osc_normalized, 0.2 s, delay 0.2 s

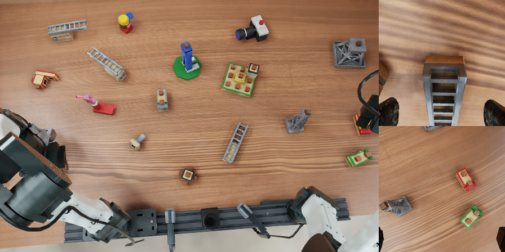R 178 -379 284, 49 -24 -84, -46 -89 -2, 95. L 164 440 41, -25 -4 -97, 15 -99 0, 63. Camera -4 50 883, 31 -1 -95, -7 -100 -1

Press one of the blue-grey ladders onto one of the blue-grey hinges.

[0.000, 0.000, 0.000, -0.006, 0.005, 0.000, -1.00, -0.012, -0.001, -0.036, 0.000, 0.000, 0.000, -0.31]
